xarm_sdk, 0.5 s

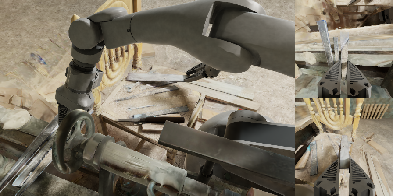R 438 -274 77, 72 5 -69, 7 -100 0, 40. L 687 315 305, 21 37 -91, -98 13 -18, 24. Camera 316 634 981, 22 -60 -77, -94 -34 0
right.set_servo_cartesian([437.6, -273.7, 76.6, 179.8, -46.0, 4.1])
right.set_gripper_position(282)
left.set_servo_cartesian([687.5, 315.0, 305.1, -169.0, 22.5, -93.0])
left.set_gripper_position(169)

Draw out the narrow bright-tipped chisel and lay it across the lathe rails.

right.set_servo_cartesian([437.5, -273.6, 76.5, 179.7, -46.0, 4.2])
right.set_gripper_position(0)
left.set_servo_cartesian([687.7, 315.4, 297.1, -168.9, 22.6, -92.9])
left.set_gripper_position(0)
